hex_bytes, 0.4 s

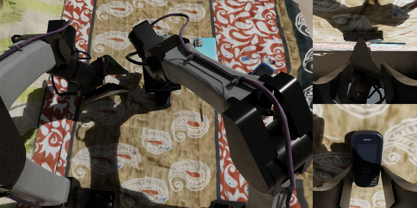R -5 616 282, -2 94 33, 100 -1 9, 47. L -115 561 280, 59 81 6, -10 0 100, 52. Camera 646, -4 94 35, 100 4 0

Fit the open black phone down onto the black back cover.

8137F57F6802804801F9680080080080080080067C
